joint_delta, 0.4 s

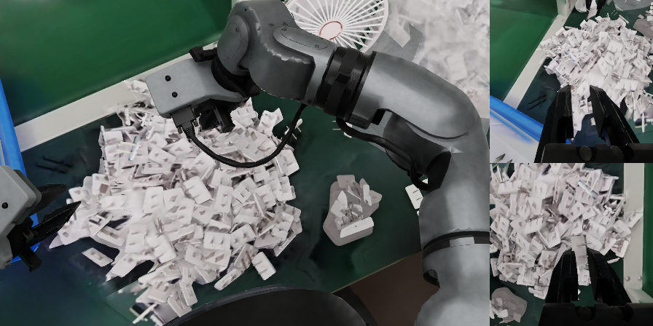R joints -77 -35 60 20 19 38 66, 321 -27 103, -5 43 -90, 100 5 -4, 14. L joints -17 64 -2 -12 -28 32 -59, 277 154 123, 33 -72 -61, -91 -43 1, 21. Camera 96 1 737, 24 -9 -97, -35 -94 0

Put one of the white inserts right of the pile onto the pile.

R483577505579488509470493 L500500500500500500500499
